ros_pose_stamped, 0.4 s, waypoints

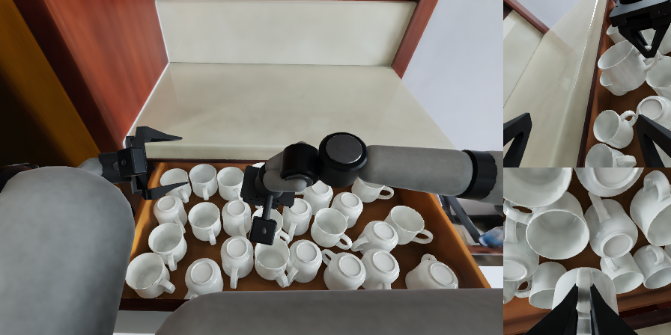R 396 27 175, 30 13 -94, 13 98 18, 9. L 421 194 274, 41 -88 -26, -72 -13 -68, 86. Base. Camera 64 57 624, 70 -2 -72, -1 -100 1
right_pose: {position: {x: 0.3959, y: 0.0273, z: 0.1754}, orientation: {x: 0.078, y: 0.983, z: 0.078, w: 0.147}}
right_gripper: {position: 0.0090}
left_pose: {position: {x: 0.4210, y: 0.1940, z: 0.2745}, orientation: {x: 0.453, y: -0.650, z: 0.601, w: 0.107}}
left_gripper: {position: 0.0862}
base: {forward: 0.0000, left: 0.0000, turn_left: 0.000}

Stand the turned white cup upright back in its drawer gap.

right_pose: {position: {x: 0.3947, y: 0.0319, z: 0.1662}, orientation: {x: 0.057, y: 0.984, z: 0.030, w: 0.165}}
right_gripper: {position: 0.0000}
left_pose: {position: {x: 0.4214, y: 0.1944, z: 0.2743}, orientation: {x: 0.450, y: -0.651, z: 0.602, w: 0.102}}
left_gripper: {position: 0.0878}
base: {forward: -0.0002, left: -0.0002, turn_left: 0.000}
